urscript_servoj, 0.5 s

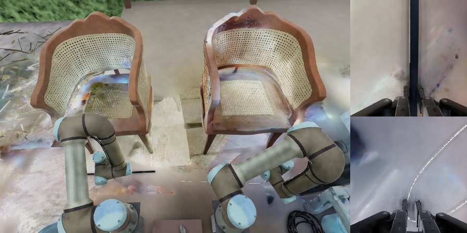R joints 20 -22 116 -184 -91 -20, 279 -666 18, 0 0 -100, 77 64 0, 14. L joints 101 -19 126 -198 -90 -79, 353 477 17, 0 0 -100, -100 -2 0, 15. Camera -112 -14 1409, 57 1 -82, -2 -100 -2
servoj([0.3440, -0.3842, 2.0168, -3.2161, -1.5829, -0.3446]) # right
rq_move(215) # right
servoj([1.7673, -0.3362, 2.1991, -3.4475, -1.5762, -1.3778]) # left
rq_move(210) # left

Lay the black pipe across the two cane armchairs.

servoj([0.3447, -0.3716, 2.0105, -3.2224, -1.5833, -0.3365]) # right
rq_move(216) # right
rq_move(255) # left
